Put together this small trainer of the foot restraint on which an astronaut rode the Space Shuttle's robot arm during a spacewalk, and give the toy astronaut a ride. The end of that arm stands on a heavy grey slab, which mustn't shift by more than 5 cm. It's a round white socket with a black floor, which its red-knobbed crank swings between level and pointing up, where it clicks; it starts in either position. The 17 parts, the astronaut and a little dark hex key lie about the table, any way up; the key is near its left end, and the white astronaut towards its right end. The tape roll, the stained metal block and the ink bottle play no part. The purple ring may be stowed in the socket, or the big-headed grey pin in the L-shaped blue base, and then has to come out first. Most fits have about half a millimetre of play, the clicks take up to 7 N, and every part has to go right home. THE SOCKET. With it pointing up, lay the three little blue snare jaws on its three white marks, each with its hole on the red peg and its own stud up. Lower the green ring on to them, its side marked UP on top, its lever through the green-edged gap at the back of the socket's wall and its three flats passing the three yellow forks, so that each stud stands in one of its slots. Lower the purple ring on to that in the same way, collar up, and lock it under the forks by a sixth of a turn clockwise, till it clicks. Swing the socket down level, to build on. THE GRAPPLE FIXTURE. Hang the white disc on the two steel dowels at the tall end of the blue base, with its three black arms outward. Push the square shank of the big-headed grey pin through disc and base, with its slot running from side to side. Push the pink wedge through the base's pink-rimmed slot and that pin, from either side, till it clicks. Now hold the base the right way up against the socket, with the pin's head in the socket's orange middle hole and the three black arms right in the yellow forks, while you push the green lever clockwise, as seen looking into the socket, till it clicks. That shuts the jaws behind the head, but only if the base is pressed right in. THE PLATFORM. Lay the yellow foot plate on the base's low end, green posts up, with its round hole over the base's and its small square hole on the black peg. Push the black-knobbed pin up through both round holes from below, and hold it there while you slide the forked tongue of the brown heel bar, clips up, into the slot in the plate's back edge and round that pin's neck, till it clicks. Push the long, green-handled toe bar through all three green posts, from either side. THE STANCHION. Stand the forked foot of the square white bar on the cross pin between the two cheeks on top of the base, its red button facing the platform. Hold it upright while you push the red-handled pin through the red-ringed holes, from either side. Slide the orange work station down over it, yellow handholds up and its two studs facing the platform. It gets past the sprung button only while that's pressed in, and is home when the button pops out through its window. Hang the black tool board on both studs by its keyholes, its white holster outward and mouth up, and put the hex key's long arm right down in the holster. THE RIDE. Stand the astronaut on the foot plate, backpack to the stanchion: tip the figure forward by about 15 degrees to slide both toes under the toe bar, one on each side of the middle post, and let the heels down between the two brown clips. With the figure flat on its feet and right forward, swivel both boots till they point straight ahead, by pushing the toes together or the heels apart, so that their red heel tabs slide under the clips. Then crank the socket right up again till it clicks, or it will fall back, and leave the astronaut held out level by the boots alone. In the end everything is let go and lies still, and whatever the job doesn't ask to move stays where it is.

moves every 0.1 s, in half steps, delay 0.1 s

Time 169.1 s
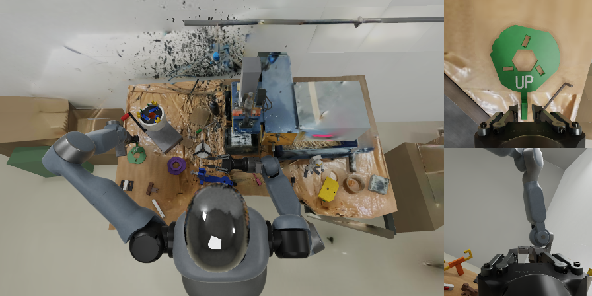C569 R478758332401484501508456590024e589777249 L382818381497596529401501489023e388670308

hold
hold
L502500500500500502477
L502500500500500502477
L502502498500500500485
